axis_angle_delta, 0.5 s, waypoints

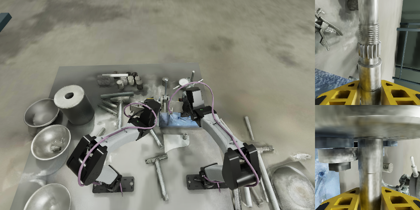R 355 -117 191, 69 28 -67, 70 -4 71, 18. L 362 40 195, 91 -4 -41, 41 -4 91, 20. Camera -178 14 958, 57 -1 -82, -3 -100 -1

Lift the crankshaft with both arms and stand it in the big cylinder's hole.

right position: 0.3 0.3 6.5; rotation: -0.29 -0.84 0.46 1.5; gripper: 0.0
left position: 0.1 0.3 6.7; rotation: -0.29 -0.95 0.11 1.7; gripper: 0.0
